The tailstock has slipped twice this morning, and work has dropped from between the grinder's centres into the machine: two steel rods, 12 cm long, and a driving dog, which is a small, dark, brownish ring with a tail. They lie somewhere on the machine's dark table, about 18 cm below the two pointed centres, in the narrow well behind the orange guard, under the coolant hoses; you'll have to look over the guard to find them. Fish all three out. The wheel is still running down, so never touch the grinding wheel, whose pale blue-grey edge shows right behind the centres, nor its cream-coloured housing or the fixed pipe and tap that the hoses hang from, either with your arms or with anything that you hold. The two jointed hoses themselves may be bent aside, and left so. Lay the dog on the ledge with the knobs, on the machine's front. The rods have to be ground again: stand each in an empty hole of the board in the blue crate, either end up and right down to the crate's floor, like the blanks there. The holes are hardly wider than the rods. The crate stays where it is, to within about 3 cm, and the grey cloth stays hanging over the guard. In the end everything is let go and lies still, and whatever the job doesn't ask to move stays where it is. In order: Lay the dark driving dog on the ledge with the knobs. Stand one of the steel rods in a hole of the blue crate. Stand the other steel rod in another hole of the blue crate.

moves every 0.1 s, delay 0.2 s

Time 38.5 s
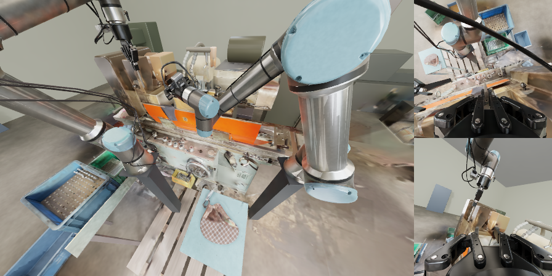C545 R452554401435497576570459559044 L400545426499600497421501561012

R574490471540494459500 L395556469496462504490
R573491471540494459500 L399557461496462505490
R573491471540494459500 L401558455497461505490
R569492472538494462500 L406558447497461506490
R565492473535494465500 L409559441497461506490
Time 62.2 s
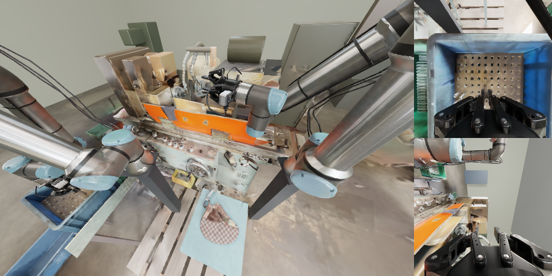C545 R494549385424500565500400500044 L287682319499600501463500407012

hold
L500502500
hold
L500502500
L500502500
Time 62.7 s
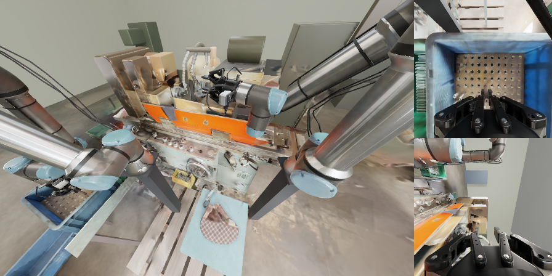C545 R494549385424500565500400500044 L287683319499600501463500407012

L500502500
L500502500
L500502500
L500502500
L500502500
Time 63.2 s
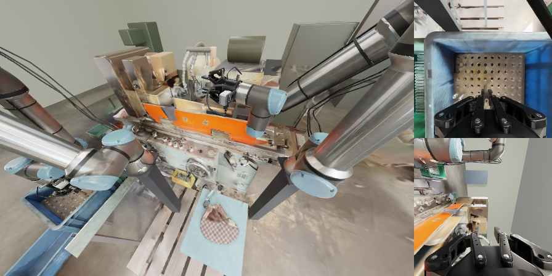C545 R494549385424500565500400500044 L288684319499600501463500407012

L500502500
L500502500
L500502500
L500502500
L500502500
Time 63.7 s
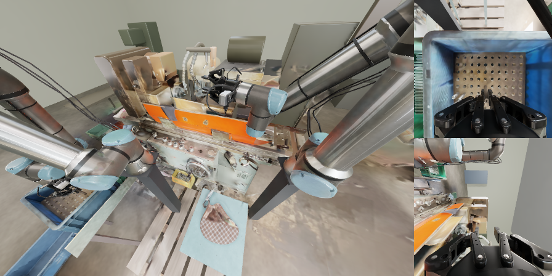C545 R494549385424500565500400500044 L288685319499600501463500407012

L500503500
L500502500
L500502500
L500502500
hold
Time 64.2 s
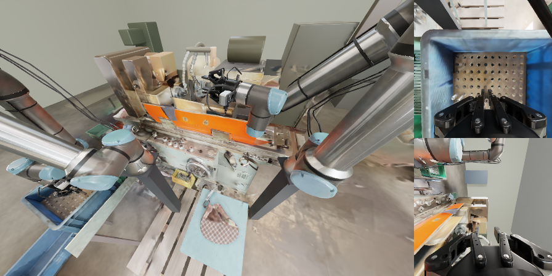C545 R494549385424500565500400500044 L288686319499600501463500407012

L500502500
L500502500
L500502500
hold
L500502500
